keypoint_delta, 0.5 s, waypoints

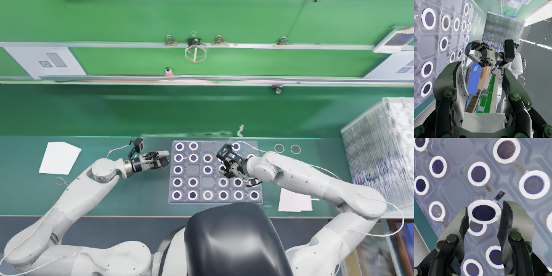R 76 1033 300, -62 76 19, 57 28 77, 36. L -161 945 328, 90 25 37, 16 -95 26, 46. Camera 1108, 0 92 40, 100 0 0

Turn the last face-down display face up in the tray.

R466498515568550503573534476 L500499501500496500499504498
